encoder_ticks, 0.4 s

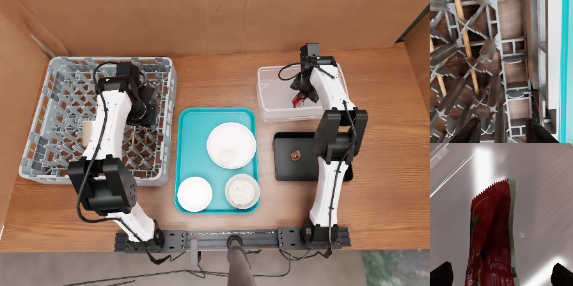R joints -2 142 122 -59 14 38, 528 -317 55, 20 -26 -95, -66 -75 7, 62. L joints 4 110 95 -72 1 12, 378 270 155, 6 -1 -100, -17 -98 0, 31. Camera 38 30 914, 32 2 -95, -3 -100 -3
2026,3664,3437,1373,2208,2477,62,2094,3294,3134,1231,2055,2185,31

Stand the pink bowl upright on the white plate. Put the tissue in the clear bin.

2023,3614,3524,1303,2201,2475,62,2047,3190,2989,1281,2050,2203,32
